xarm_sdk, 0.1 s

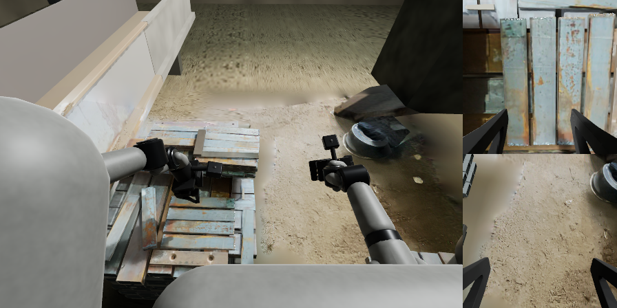R 597 -275 106, 74 -12 -66, 3 -98 21, 89. L 467 164 129, -2 -29 -96, -100 5 0, 57. Base. Camera 64 61 717, 69 0 -72, 0 -100 0
right.set_servo_cartesian([596.7, -275.4, 105.7, 162.5, -46.3, 14.3])
right.set_gripper_position(842)
left.set_servo_cartesian([467.1, 164.3, 128.6, 179.8, -17.0, -92.8])
left.set_gripper_position(538)
base.move(0.0, 0.0, 0.0)

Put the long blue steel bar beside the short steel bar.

right.set_servo_cartesian([596.7, -275.4, 105.5, 162.5, -46.3, 14.4])
left.set_servo_cartesian([463.0, 166.6, 140.1, 180.0, -17.1, -92.9])
left.set_gripper_position(546)
